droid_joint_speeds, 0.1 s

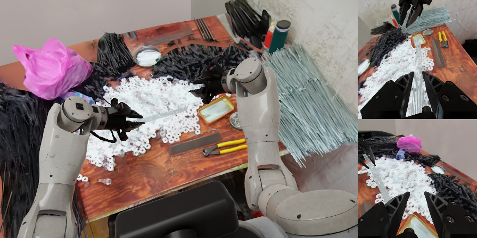R joints -61 -80 104 -81 -39 21 77, 578 -208 159, 59 54 -60, 76 -63 17, 38. L joints 48 -72 -60 -68 15 11 -74, 529 14 128, 15 -71 -69, -98 0 -21, 20. Camera 0 4 882, 54 -13 -83, -30 -95 -4

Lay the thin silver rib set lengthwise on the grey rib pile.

[0.28, 0.39, -0.74, 0.27, 0.55, -0.46, 0.41, 0.53, 0.00, 0.00, 0.00, 0.00, 0.00, 0.00, 0.00, 0.91]
